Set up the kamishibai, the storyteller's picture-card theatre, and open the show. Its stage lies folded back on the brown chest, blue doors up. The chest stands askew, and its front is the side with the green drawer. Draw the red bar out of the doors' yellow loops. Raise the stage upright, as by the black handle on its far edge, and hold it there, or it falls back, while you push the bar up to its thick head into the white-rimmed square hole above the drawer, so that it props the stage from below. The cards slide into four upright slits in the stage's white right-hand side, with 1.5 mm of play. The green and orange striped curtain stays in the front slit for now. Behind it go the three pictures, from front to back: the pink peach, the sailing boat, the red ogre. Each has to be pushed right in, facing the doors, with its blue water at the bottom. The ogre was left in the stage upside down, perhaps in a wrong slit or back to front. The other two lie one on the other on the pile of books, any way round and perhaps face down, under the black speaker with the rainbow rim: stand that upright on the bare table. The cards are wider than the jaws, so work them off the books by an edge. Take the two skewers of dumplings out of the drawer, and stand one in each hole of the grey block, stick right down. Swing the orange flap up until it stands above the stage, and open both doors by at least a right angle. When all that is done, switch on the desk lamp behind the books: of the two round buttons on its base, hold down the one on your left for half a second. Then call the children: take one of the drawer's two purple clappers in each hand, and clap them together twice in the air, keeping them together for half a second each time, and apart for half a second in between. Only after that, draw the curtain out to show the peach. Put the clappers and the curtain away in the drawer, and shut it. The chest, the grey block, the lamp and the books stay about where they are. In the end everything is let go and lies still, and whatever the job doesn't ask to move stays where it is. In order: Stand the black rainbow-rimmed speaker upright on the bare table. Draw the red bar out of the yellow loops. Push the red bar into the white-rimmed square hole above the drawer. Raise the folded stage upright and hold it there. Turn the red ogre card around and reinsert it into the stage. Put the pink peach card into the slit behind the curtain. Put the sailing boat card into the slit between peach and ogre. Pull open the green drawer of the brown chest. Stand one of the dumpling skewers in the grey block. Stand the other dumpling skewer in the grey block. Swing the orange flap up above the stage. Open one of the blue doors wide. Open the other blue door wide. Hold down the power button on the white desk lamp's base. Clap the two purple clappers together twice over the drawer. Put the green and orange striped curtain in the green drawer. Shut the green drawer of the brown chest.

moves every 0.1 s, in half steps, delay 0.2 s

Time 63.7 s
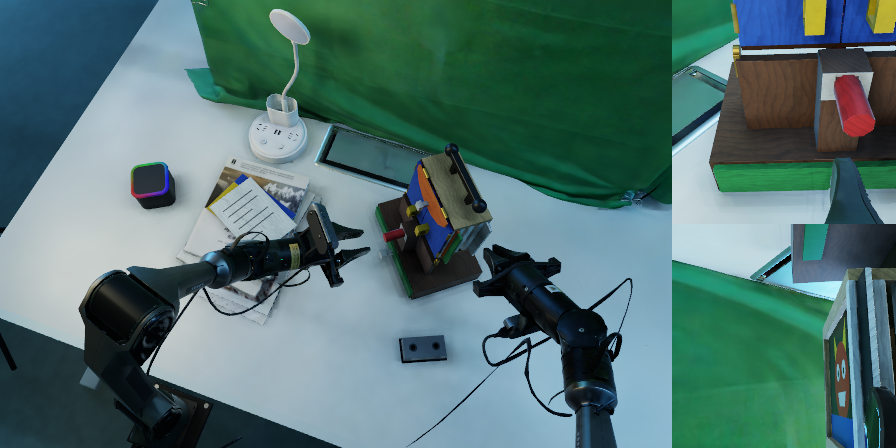C565 R563701335471557577405493469012 L511718346588536531531505405030

R498502513
R497506516
R496508518
R498508513
R499506515
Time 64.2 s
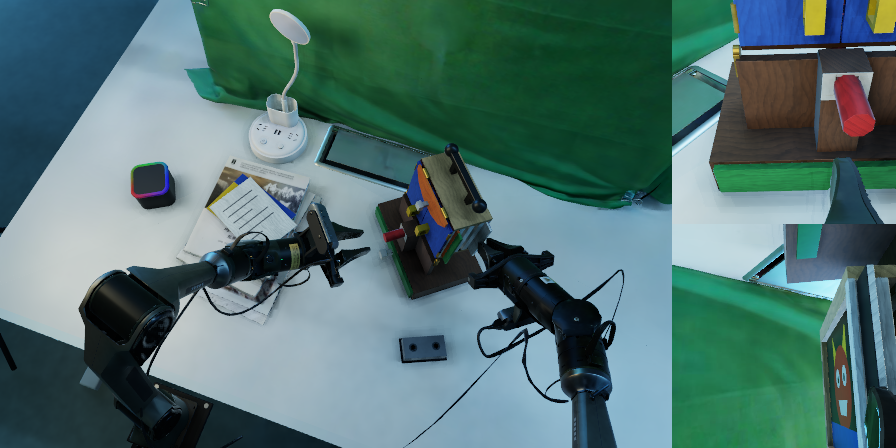C565 R562702339470557576405491469012 L511718346588536531531505405030

R499506515
R498508518
R498506513
R500506513
R500504513
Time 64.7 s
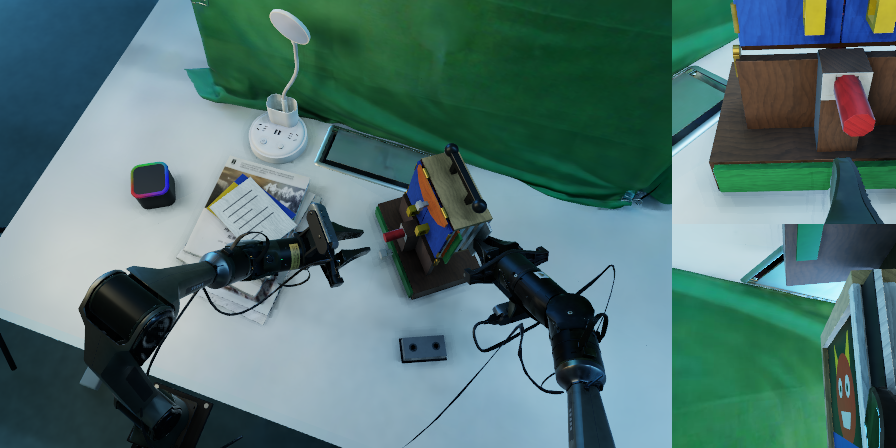C565 R561704341469557576405491469012 L511718346588536531531505405030

R502504510
R503502508
R502500506
R501498504
R503498503
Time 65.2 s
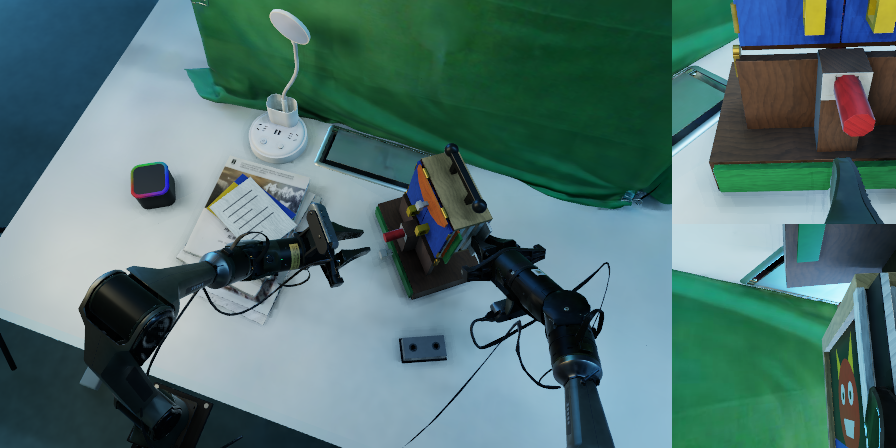C565 R560705343469557576405491469012 L511718346588536531531505405030

R503498503
R503498503
hold
hold
hold
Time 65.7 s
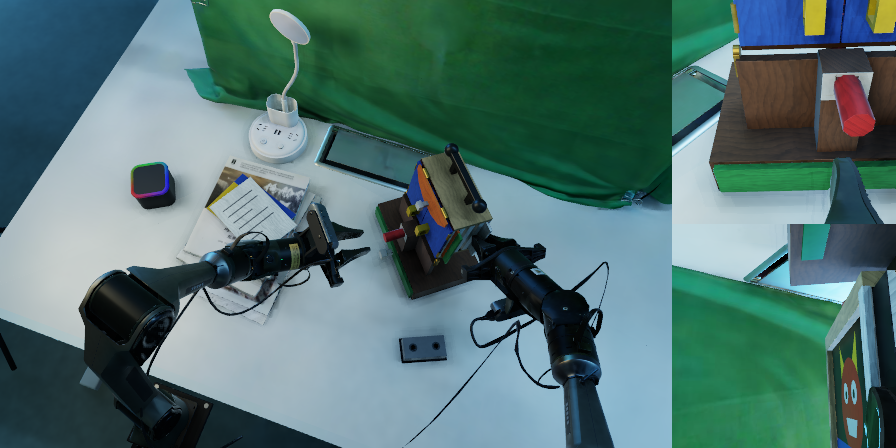C565 R561705343471557577405492469012 L511718346588536531531505405030

hold
R500500500500500500488
R500500500500500500488
hold
hold
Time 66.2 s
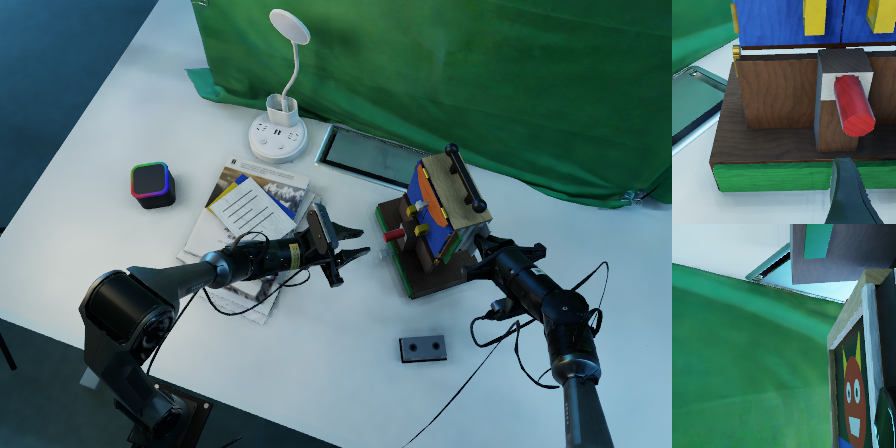C565 R561705343471557577405493469004 L511718346588536531531505405030

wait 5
R501500496
R503500490
R507500478
R511500464
R517502447
R521502435
R524502425
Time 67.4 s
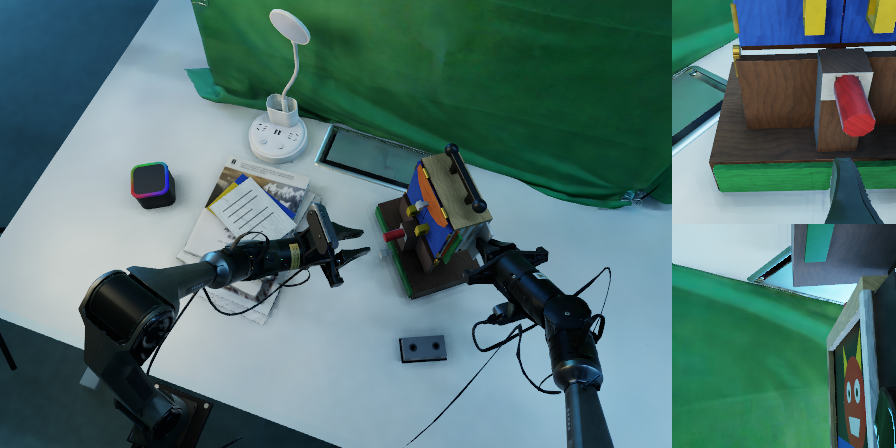C565 R562705340472557577405494470004 L511718346588536531531505405030

R527502420
R527502416
R527502416498500501498
R526502418
R524502425
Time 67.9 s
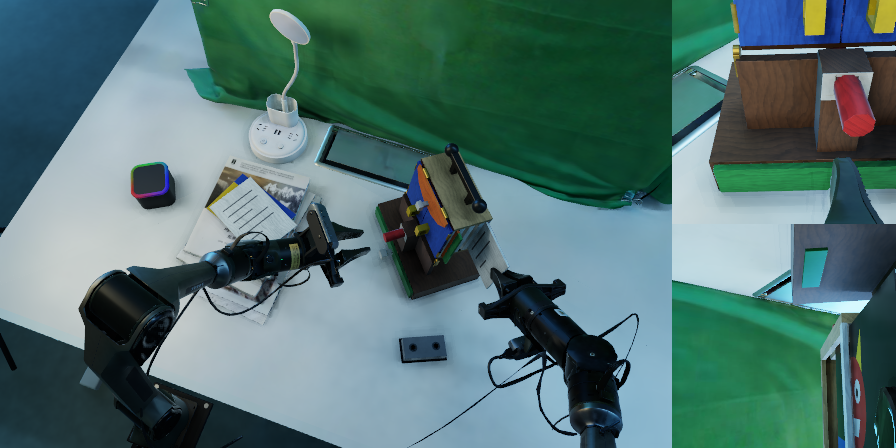C565 R567705326471557577405494469004 L511718346588536531531505405030

R521504439
R516504450
R514504457
R514504461
R511504466
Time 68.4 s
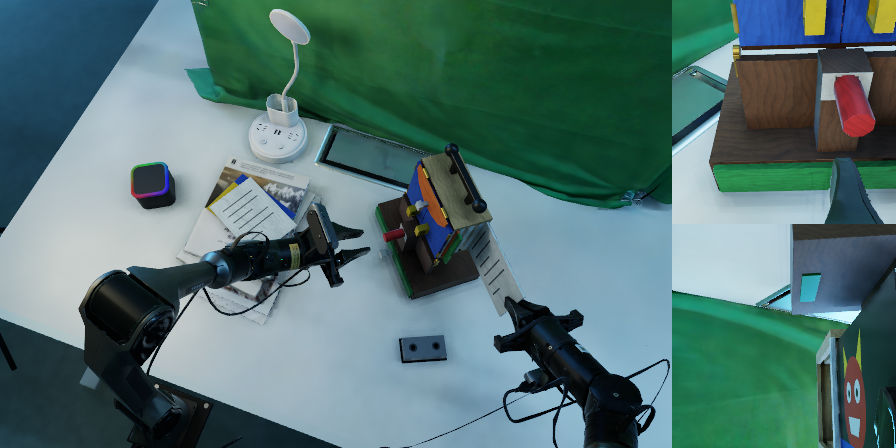C565 R570705314471557577405493469004 L511718346588536531531505405030

R508504469
R506504476
R505504477
R502504476
R499504473
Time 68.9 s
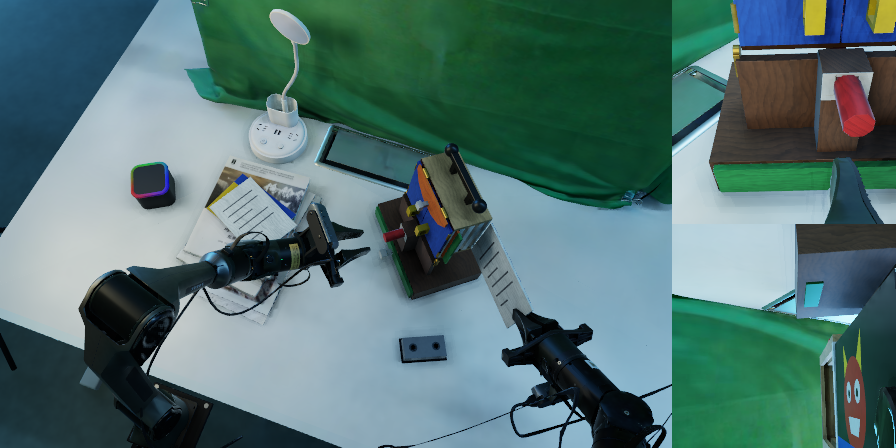C565 R573705309472557578405493471004 L511718346588536531531505405030

R498504477
R496504482
R494504489
R494504489
R495504491
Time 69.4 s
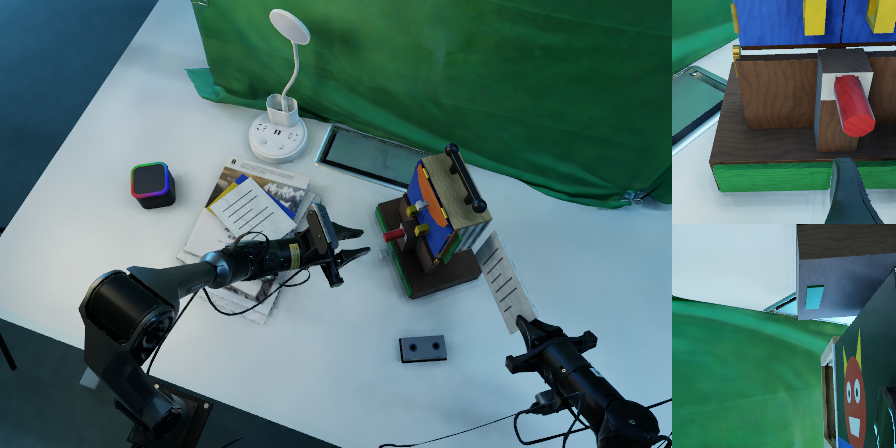C565 R574705307472557578405493471004 L511718346588536531531505405030

R495504491
R495504493
R496502495
hold
hold
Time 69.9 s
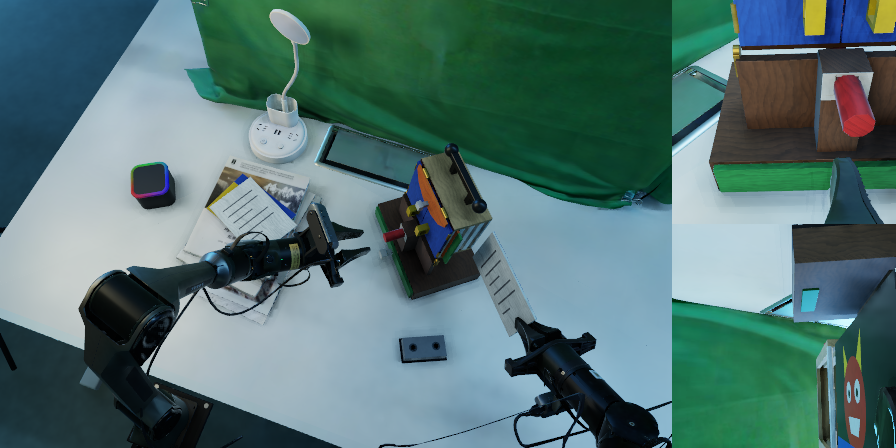C565 R573705306471557577405493470004 L511718346588536531531505405030

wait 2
R504492499502502495498 L498496501497498497500
R508484497505504492498 L499492503494494496500
R518464496512510481498 L496480506487488488506
R528448494518514472498 L495470508481480481506
R532434495522518467498 L491466510474476475500
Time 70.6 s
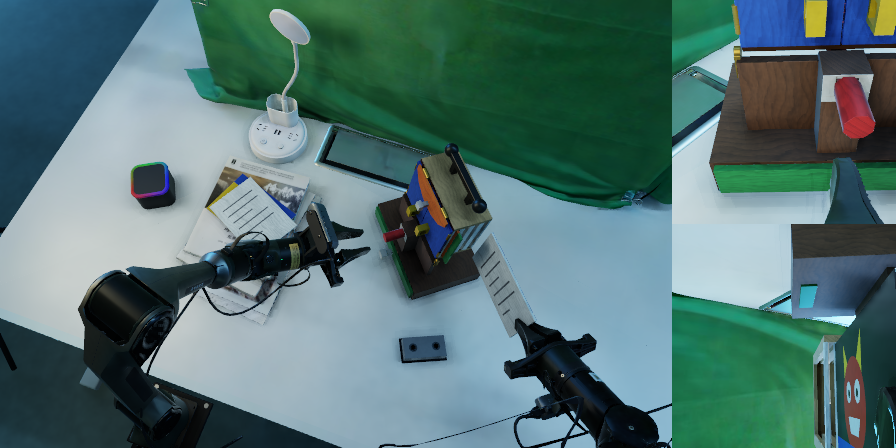C565 R573704305472556578405495469004 L511718346588536531531504405030

R530426495525518463498 L489462510473474473500
R523420500526516461498 L487462511473474472500
R514414503528512460498 L487460511472474470500
R503412514529508462498 L486460509474476469500
R497406522531504461498 L484462510474476469500
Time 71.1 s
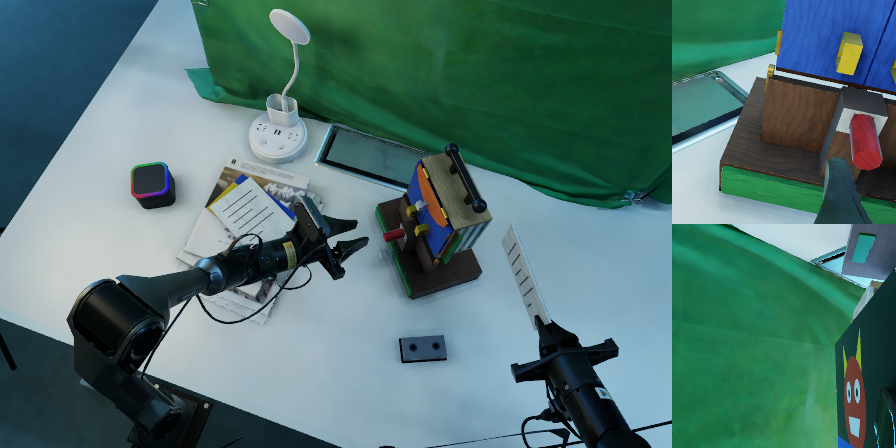C565 R576690303491547588405522479004 L509711348587528541546484413036

R499424522523504470498 L489472506481482477500
R491428529522500473498 L488474507484484478500
R479426537521498471498 L486474507483484476500
R479430537522496473498 L486476507484486478500
R474438546520496474498 L486476507483484476500
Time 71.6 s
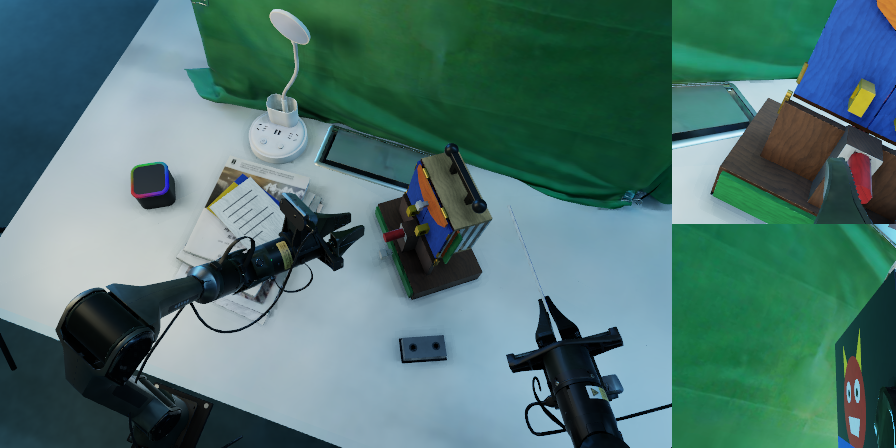C565 R573676307498534594412544483004 L506706350584521550554465424036

R467450555518496472498 L486476507483484476500
R462454560516494475498 L483476506484484478500
R459462564515496471498 L481476507484484478500
R454468566514496469498 L481476507483484476500
R450472567514496469498 L481480507483484476500
